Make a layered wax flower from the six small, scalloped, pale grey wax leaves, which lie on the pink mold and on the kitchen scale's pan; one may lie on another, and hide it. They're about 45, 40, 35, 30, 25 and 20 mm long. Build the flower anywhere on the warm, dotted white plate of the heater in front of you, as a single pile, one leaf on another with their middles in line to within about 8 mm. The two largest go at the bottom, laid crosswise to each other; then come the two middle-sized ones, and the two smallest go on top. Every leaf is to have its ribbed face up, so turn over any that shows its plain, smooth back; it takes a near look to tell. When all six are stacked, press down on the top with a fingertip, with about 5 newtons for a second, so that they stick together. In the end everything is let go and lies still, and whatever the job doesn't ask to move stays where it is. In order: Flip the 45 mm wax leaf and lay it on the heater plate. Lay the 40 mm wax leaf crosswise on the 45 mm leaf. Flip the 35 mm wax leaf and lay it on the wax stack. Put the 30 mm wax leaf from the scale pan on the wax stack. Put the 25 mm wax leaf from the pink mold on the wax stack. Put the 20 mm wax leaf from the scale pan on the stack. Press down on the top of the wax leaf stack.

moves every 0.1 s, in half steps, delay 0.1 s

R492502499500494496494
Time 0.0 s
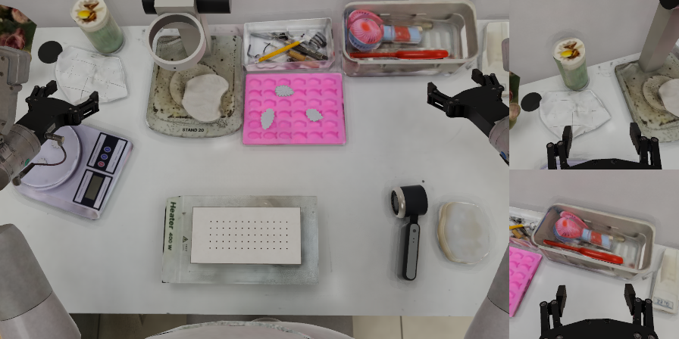C576 R572679334476558578595499530071e568673211 L411680331519559578597502475070e424674213

R484506498501488494494
R472512497499478488488
R464516499498472484488
R460518498498468482488
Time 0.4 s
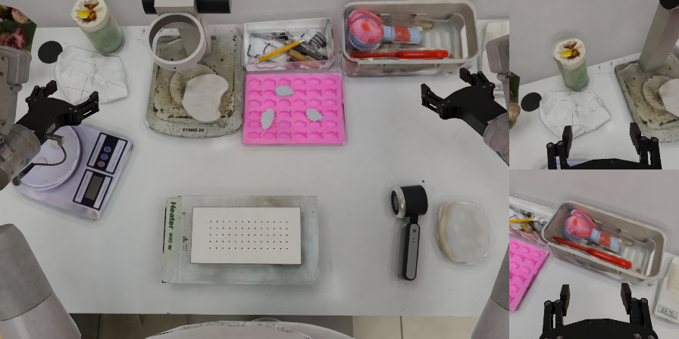C576 R568680334470559575591493541060e572672211 L411680331519559578597502475070e424674213

R460516498500466480488
R460516498500466480488
R460516498500466480488
R460516500500466480489
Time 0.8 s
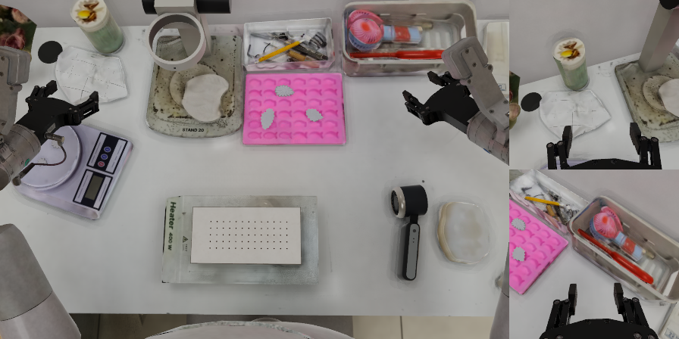C576 R559683333461564567577482562043e581668213 L411680331519559578597502475070e424674213

R460514500500466480493
R460514500500466480500e553468531
R460514500500466480500e555462533
R466514501500466480500
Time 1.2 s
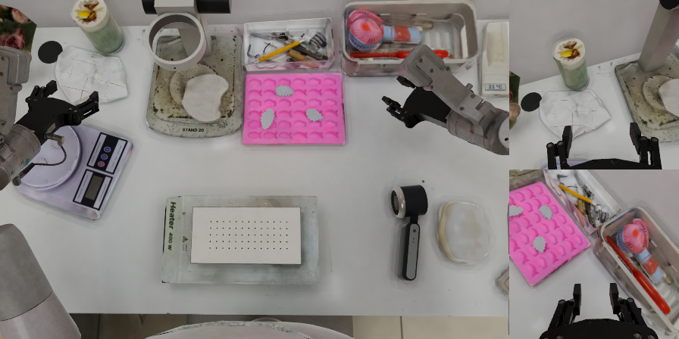C576 R549686333455569556556473578035e589664219 L411680331519559578597502475070e424674213

R462512500500466480500
R462512502502468480500
R460510502502466482500e531464549
R460512502500466482500e531458555
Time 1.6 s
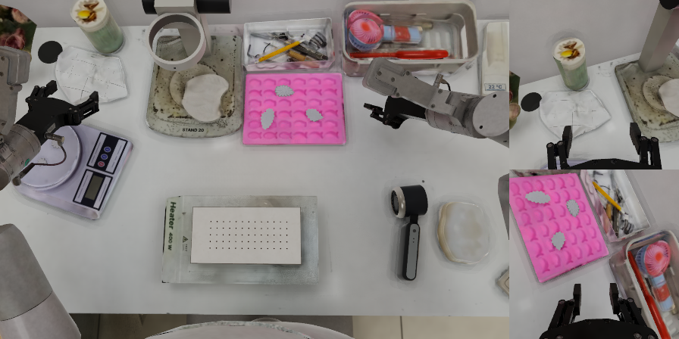C576 R540690332452575544531468589035e594658227 L411680331519559578597502475070e424674213

R467510507502468478500
R461508504502466480500
R459508504502466482500
R455508504502466482500e502464562
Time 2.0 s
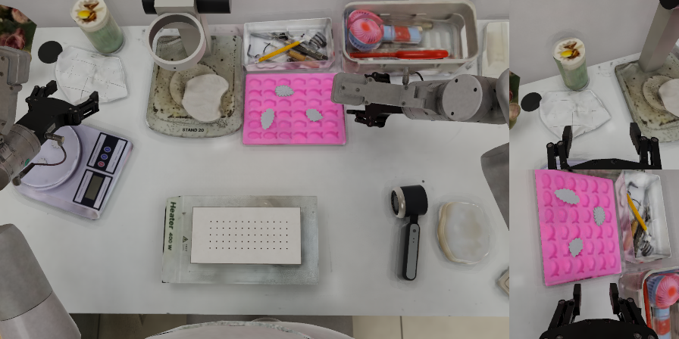C576 R533693331453582532503465594035e597652238 L411680331519559578597502475070e424674213

R453508504502466482500e502460564
R465506509504466480500
R461508506502466480500
R453510504502466482500e476470562
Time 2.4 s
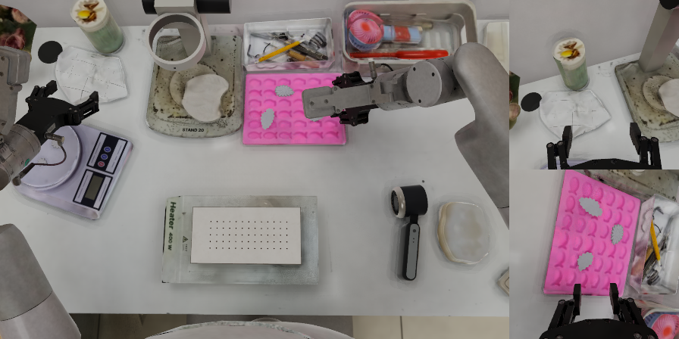C576 R524696331458588522475466591035e595647249 L411680331519559578597502475070e424674213

R451508503502466484500e478464564
R459506508502466480500
R455506506502466480500
R449508503502466482500
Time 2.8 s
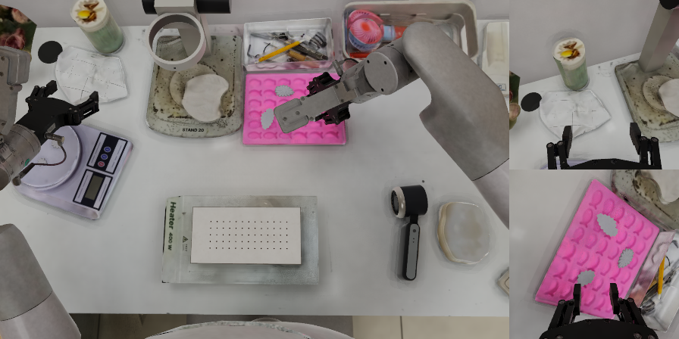C576 R516699331467593512450471582035e590642261 L411680331519559578597502475070e424674213

R452510501502466482500e458462556
R452510501500466482500e458454558
R459504510502466480500
R453506506502466482500
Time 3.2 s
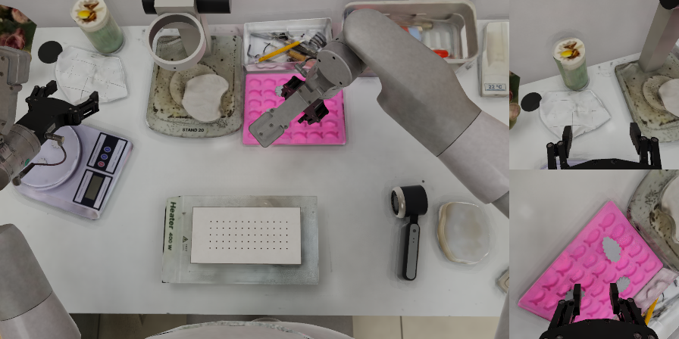C576 R507702330477597505428480567035e580636271 L411680331519559578597502475070e424674213

R452510501502466482500
R472504503501480490500e465464531
R476502504501482490500
R479506506503478486500
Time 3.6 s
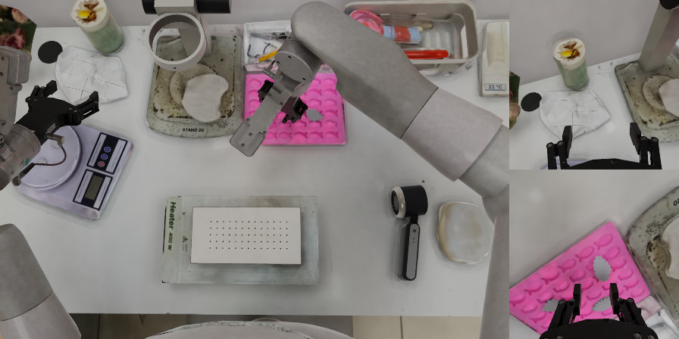C576 R499704330486599501415487551035e570631278 L411680331519559578597502475070e424674213

R468506499501478488500
R482502500501488494500e474464520
R490506503501490494500e480460518
R499506510503486490500
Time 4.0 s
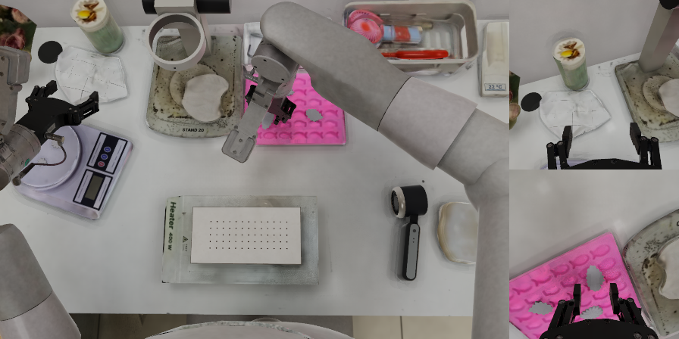C576 R495706330492600500409493541035e564627282 L411680331519559578597502475070e424674213

R490508503501486492500
R490508501501488494500
R494506501500492496500e479468512
R496508502501492494500e481462512
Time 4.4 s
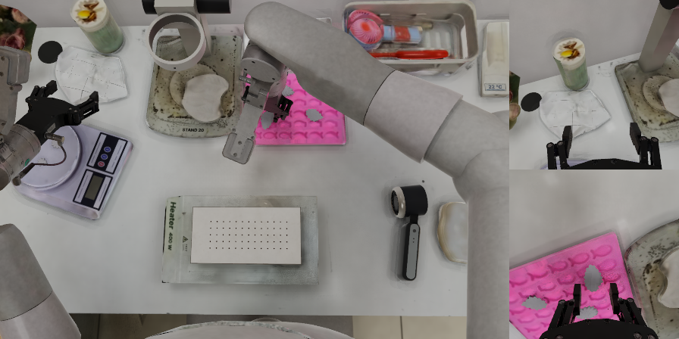C576 R494708330496600499406497533035e559624284 L411680331519559578597502475070e424674213

R503504510505490492500
R496506504502492496500
R500504502
Re494484503
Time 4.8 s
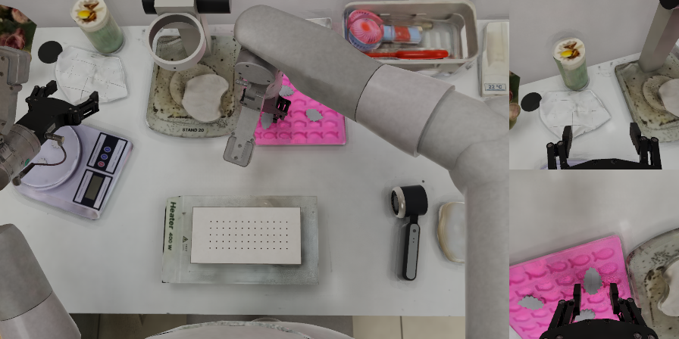C576 R494709330500600500404500528035e556620285 L411680331519559578597502475070e424674213

Re494484503
R500496504
hold
hold
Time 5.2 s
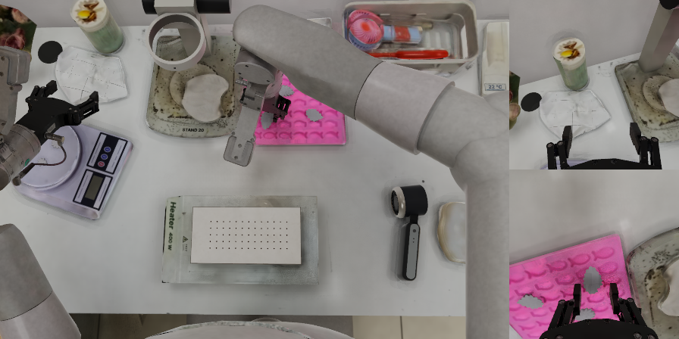C576 R494709331500600501404500528035e556618285 L411680331519559578597502475070e424674213

hold
hold
hold
hold
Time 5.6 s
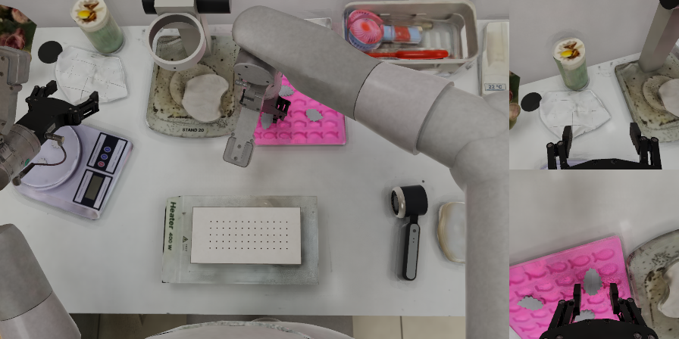C576 R494709330500600500404500528035e556618285 L411680331519559578597502475070e424674213

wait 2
R504510500
R506518501
R508520499
R506518499e492488503
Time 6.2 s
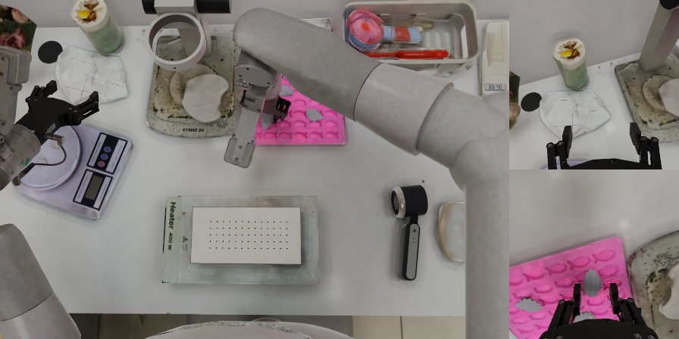C576 R494711331500600501404500527035e555618285 L411680331519559578597502475070e424674213

R502516498e487484505
R505508507
R504508504
R502510502
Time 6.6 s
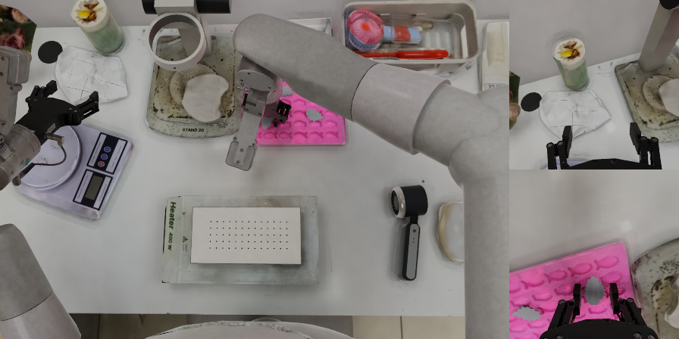C576 R494714330500600501404500527035e554617286 L411680331519559578597502475070e424674213

R502510500500500500494
R502508500498500500494
R504506500498500498488e492490503
R502504498500500498488e494490503
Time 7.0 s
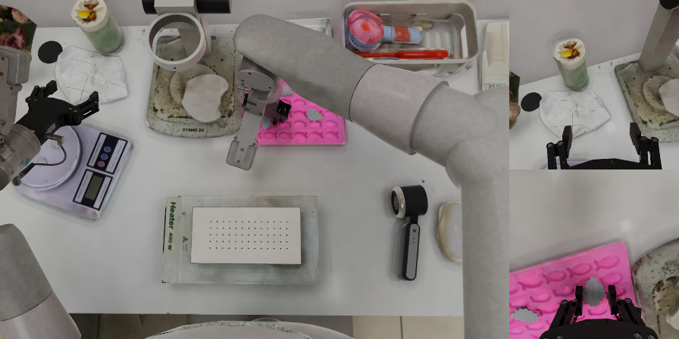C576 R494715331500600500404500527028e554617286 L411680331519559578597502475070e424674213

R502502500502500498488
R502502498500500500488
R504502500498500500494
R504502500500500500494
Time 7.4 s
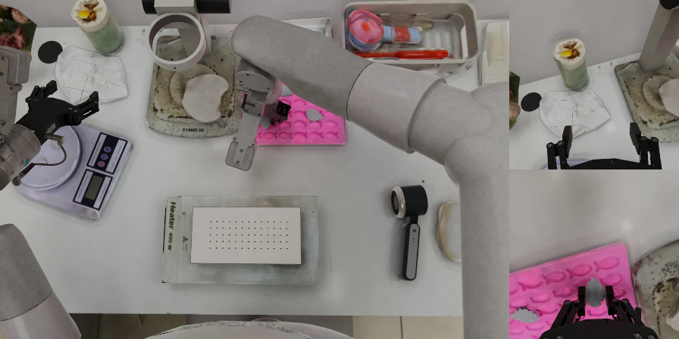C576 R494715330500600501404500527024e553616286 L411680331519559578597502475070e424674213

R502502500500500500494
R502502498500500500504
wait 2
R500486498500500502500
R500470498499500506500
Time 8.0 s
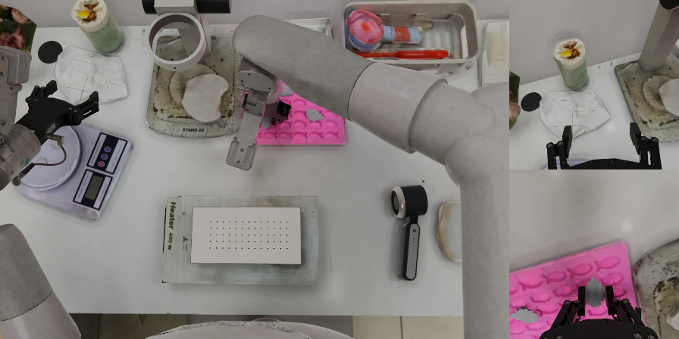C576 R494715330500600500404500527024e554616286 L411680331519559578597502475070e424674213

R500454500504498518500 L513496493502506498494
R498446500507496531500 L523492488505512494494
R503444490507496535500 L540486478507520491492
R504442480507496537500 L551482471507526489495
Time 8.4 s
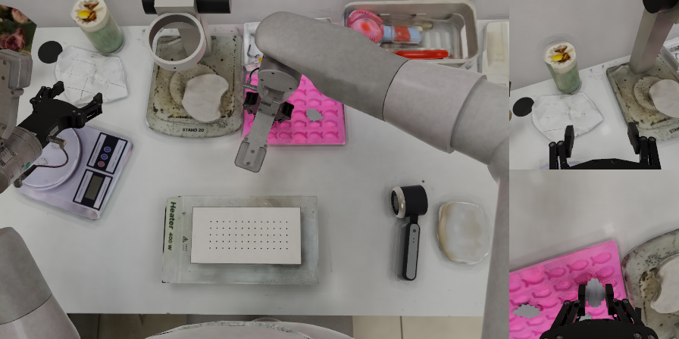C576 R493707328484599502404484525024e565612285 L416679330527556578595499468065e424674211

R502446474507496537500 L556480465509530489500e473490467
R504448474505496537500 L558478465509530489500e467488465
R504466484504496522500 L532492477505518494500
R506468484504498522500 L538490478505520492500
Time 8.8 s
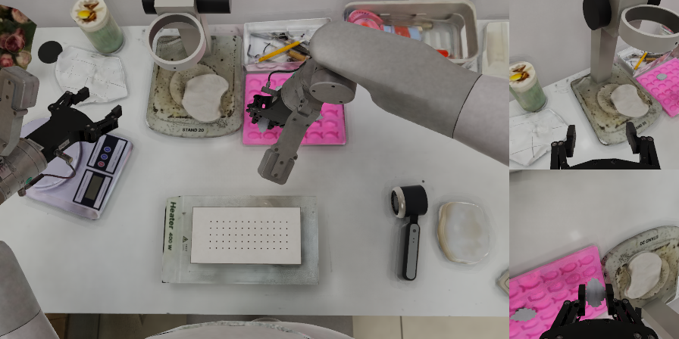C576 R493698323461592505410461521024e583610279 L427674323546548575587494450061e420672206

R495458473505496533500 L553482469507526489500e470488477
R504470482504498522500 L534490477505518492500e462484476
R504470480502498522500 L537494475505520494500
R496456476505496531500 L553484471509528491500
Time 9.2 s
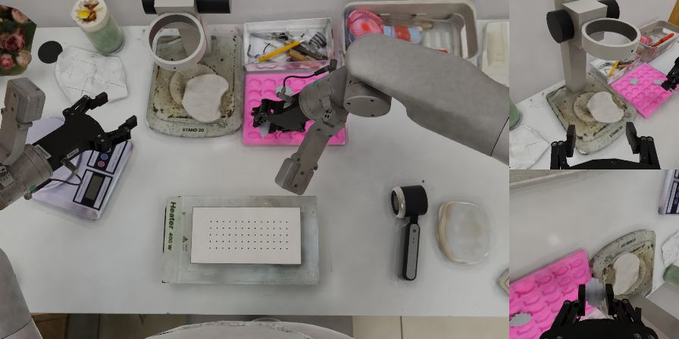C576 R493691319445583506418445517024e593611273 L436671319560541569577491437061e415670202

R506470484504498520500 L538490480505520492500e469486487
R504470480502498522500 L536490479505518492500e461482486
R497456474505496533500 L551488469507526491500
R504472482504498522500 L539492476505520492500
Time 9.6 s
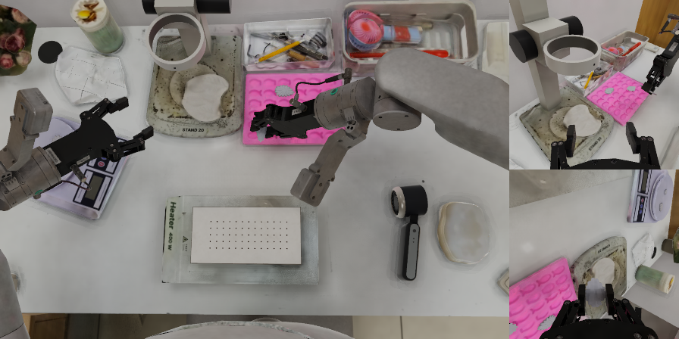C576 R492684314430571506430430513024e600612266 L445667314573533559565490425061e410668200

R504472480502498522500 L538490478505520492500e468484497
R497458474505494531500 L553480471509528489500e458480502
R504472482504498520500 L536494477505520494500
R504472480502498522500e521518468 L538490478505520492500
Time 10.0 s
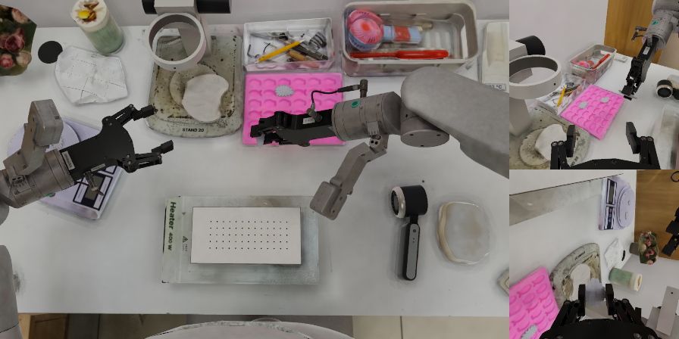C576 R492677309417556506445417510024e606614258 L455664308585524547550490414061e404665201

R499456474505496533500e522520464 L553480471509526489500e471486513
R502474480502498522500 L540486480507518493500e461478508
R502474478502498520500 L538492478505520494500
R499456474505496531500 L553484469507528489500
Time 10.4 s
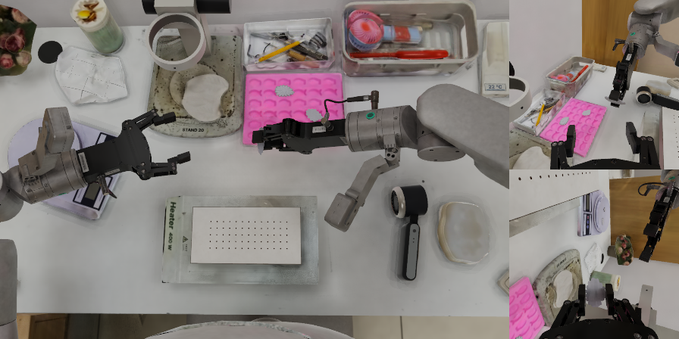C576 R492671305409541505459409507024e609616254 L463661303592517536538492408061e400663203

R502472480502496522500 L538486480507520493500e474486522
R502476482502498520500 L538486484507518493500e467482525
R500466480504498524500 L542490476507524493500
R502472480502496522500 L540488478505522492500
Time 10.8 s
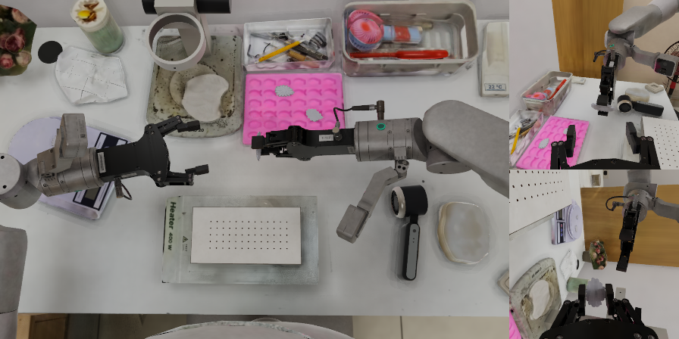C576 R492664301403524503476403503024e611618250 L472658298597509521522495403061e396661207

R500476482502496518500 L533488487505516492500e483490531
R499478488502498516500 L531492491505514492500e477484532
R501480490503500514500 L525500494504512496500
R501484492503500510500 L520498496504510496500
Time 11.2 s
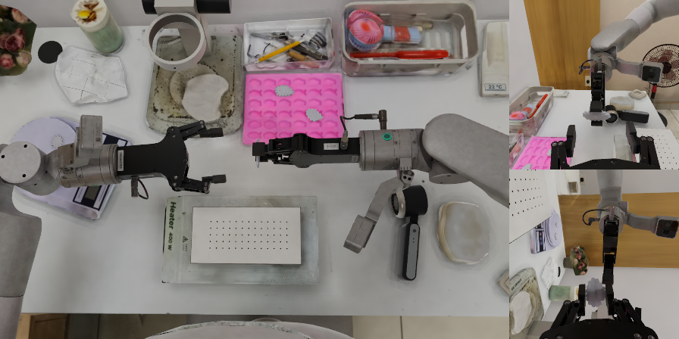C576 R492659297401510502490401502024e612619248 L479656295599503510510498400061e394660213

R501486492503498508500 L518496496502508496500e482484524
R498488496501498506500 L512498497e472476519
R500492498501500506500 L508504499502506502500
R500490498501500506500e501512494 L510500499502506498500
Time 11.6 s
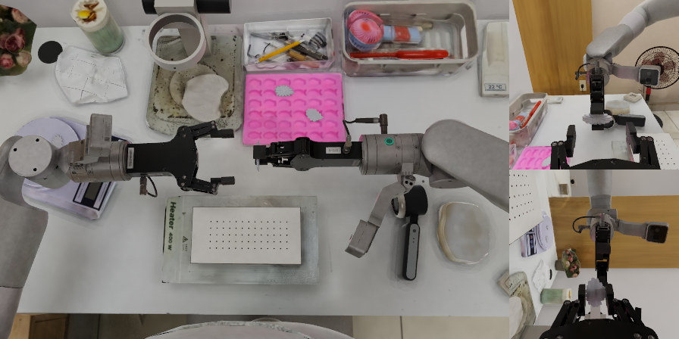C576 R492657295400504501496400500024e612620247 L482656295600501504504499400061e392658218

R498490496501500506500 L512498501502506498500
R500492496501500506500 L514500499502506498500e484484521
R500494496 L510498499e478478520
R500494500 L502504500
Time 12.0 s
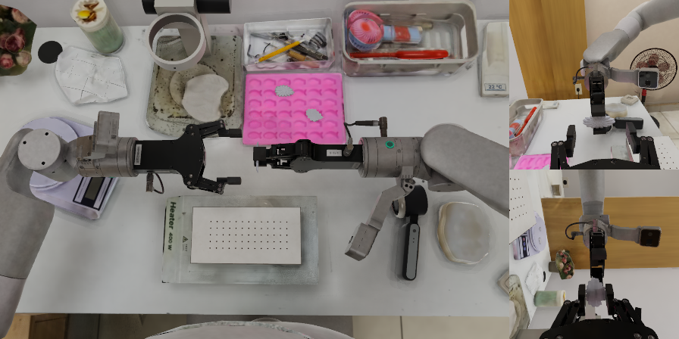C576 R492656294400501501499400500024e612622246 L485655295600499501501500400061e391657221

R500494500
R500496502
R500496502
R500496502
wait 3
L510502501
L518504502
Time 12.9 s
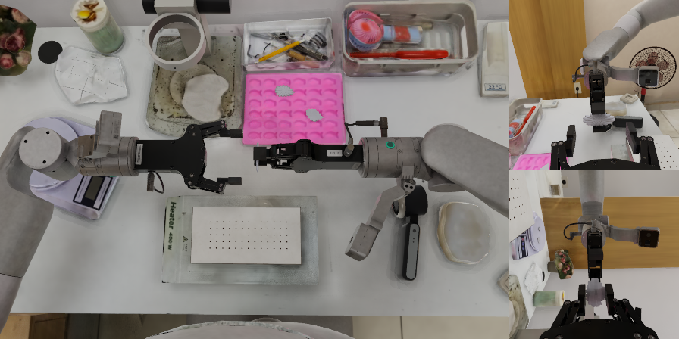C576 R492655294400501501499400500024e612622246 L485656295600500501501501400061e390655222

L520504502
L518502502e493492511
L516500500e489488513
L512502497
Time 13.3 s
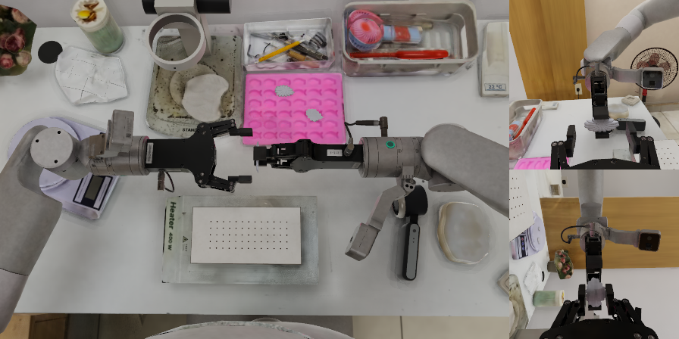C576 R492655294400501501499400500024e612622246 L489656295600500501501500400061e390656223

L510498497
L510498499
L514500499
L510500499e493492509
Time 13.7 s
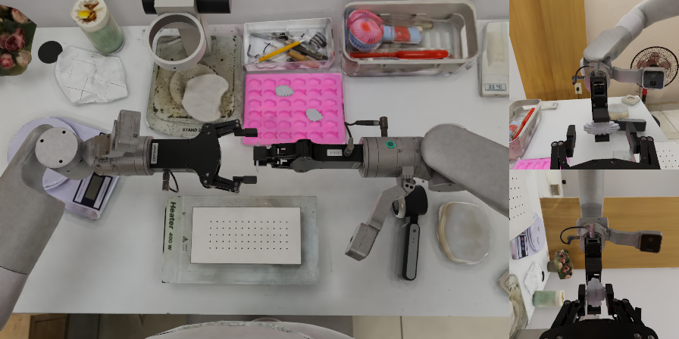C576 R492655294400501501499400499024e612622246 L490656295600500501501501400061e390655224

L504498498500500500494e491490507
L500500498500500500494
L502500498500502500488
L500500498500500500488
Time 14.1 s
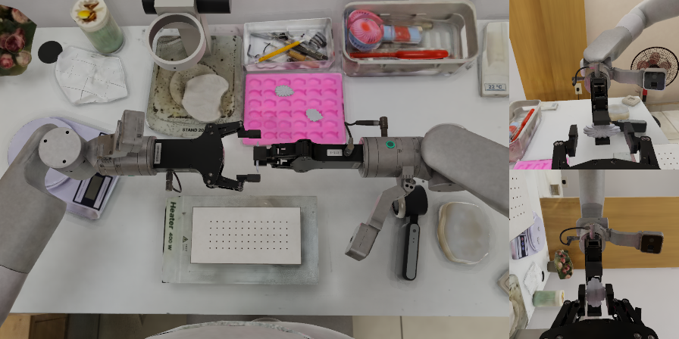C576 R492655294400501501499400499024e612622246 L491656295600500501501501400055e389654225

L502500498500500500488
L500500498500500500488
L500500500500500500488
L500500500500500500488
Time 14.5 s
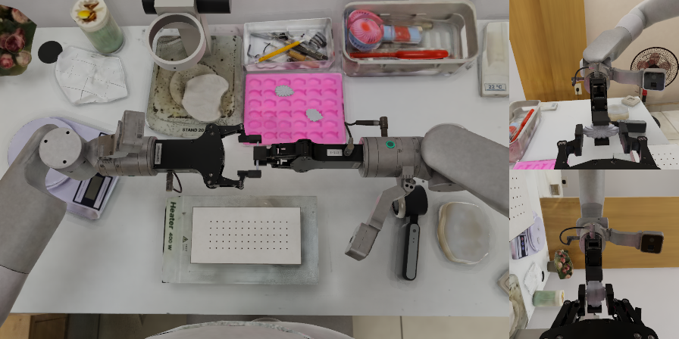C576 R492655295400501501499400499024e612622246 L491656295600500501501501400043e389654225

L500500500500500500494
L500500500500500500494
L500500500500500500494
L500500500500500500504
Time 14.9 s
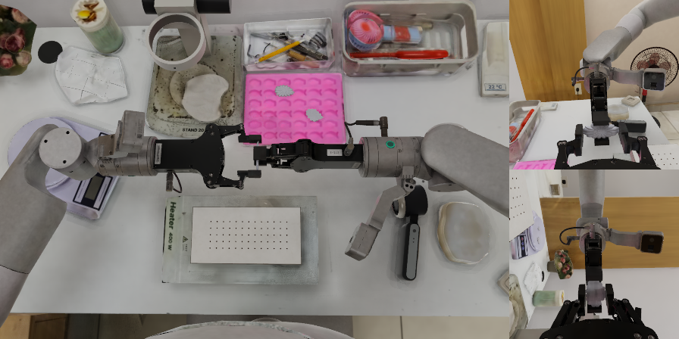C576 R492655295400501501499400499024e612622246 L491656295600500501501501400043e389654225

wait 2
R500500500500498500514
R500500500500498500510
R500500502500500500506
hold
